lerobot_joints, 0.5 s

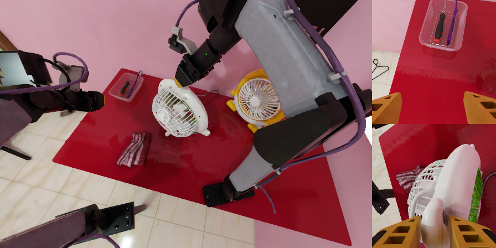R joints 11 102 115 -90 -30 -27, 326 -86 278, 10 53 -84, 67 -66 -34, 24. L joints 5 82 61 -27 14 15, 392 226 171, 66 -18 -73, -27 -96 0, 59. Camera 25 -7 568, 46 -19 -87, -20 -97 10
{"right_j1.pos": 10.6, "right_j2.pos": 102.0, "right_j3.pos": 114.6, "right_j4.pos": -90.2, "right_j5.pos": -30.1, "right_j6.pos": -26.5, "right_grip.pos": 26, "left_j1.pos": 4.9, "left_j2.pos": 82.5, "left_j3.pos": 61.2, "left_j4.pos": -27.4, "left_j5.pos": 13.8, "left_j6.pos": 15.3, "left_grip.pos": 64}

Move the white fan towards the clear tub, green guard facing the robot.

{"right_j1.pos": 10.4, "right_j2.pos": 96.4, "right_j3.pos": 112.3, "right_j4.pos": -84.9, "right_j5.pos": -25.6, "right_j6.pos": -5.0, "right_grip.pos": 1, "left_j1.pos": 4.9, "left_j2.pos": 82.5, "left_j3.pos": 61.2, "left_j4.pos": -27.4, "left_j5.pos": 13.8, "left_j6.pos": 15.3, "left_grip.pos": 64}
